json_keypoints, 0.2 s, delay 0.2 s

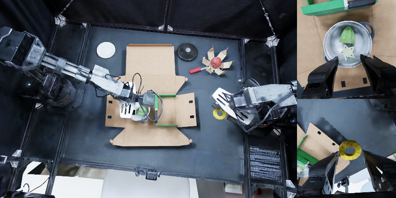R -54 -242 181, 1 -1 -100, -60 -80 0, 50. L -41 115 82, -1 -17 -99, -100 0 1, 50. Camera -243 30 897, 29 2 -96, 10 -99 1
{"right": {"points": [-54.7, -241.8, 301.2, -32.6, -214.6, 181.2, -74.5, -270.2, 181.1]}, "left": {"points": [-39.9, 135.7, 200.3, -75.8, 115.1, 82.3, -5.8, 115.2, 81.7]}}

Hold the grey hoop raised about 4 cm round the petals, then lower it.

{"right": {"points": [-0.1, -247.0, 294.8, 10.6, -239.7, 174.7, -8.4, -260.9, 175.0]}, "left": {"points": [-20.3, 112.7, 235.2, -54.3, 84.6, 118.2, 15.8, 87.3, 118.2]}}
